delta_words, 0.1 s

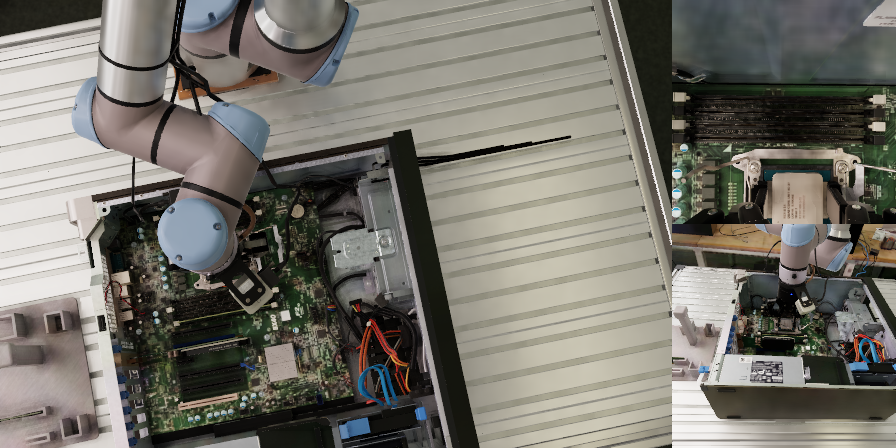R -163 1300 141, 0 100 0, 98 0 20, 48. Camera 1335, 0 99 15, 100 0 0

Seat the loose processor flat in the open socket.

R right 0 open 15
